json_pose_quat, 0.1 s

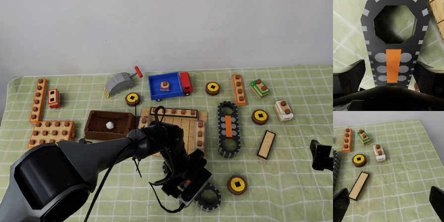R 234 -352 204, 77 -9 -64, -11 -99 0, 100. L 205 -32 25, -23 -26 -94, 74 -67 1, 77. Camera 13 -3 711, 54 5 -84, 1 -100 -5
{"right": {"position": [0.234, -0.352, 0.204], "rotation": [0.026, 0.903, -0.051, 0.426], "gripper": 0.100}, "left": {"position": [0.205, -0.032, 0.025], "rotation": [0.075, 0.900, 0.398, -0.162], "gripper": 0.077}}

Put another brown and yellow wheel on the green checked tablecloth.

{"left": {"position": [0.226, -0.022, 0.056], "rotation": [0.081, 0.889, 0.424, -0.153], "gripper": 0.078}}
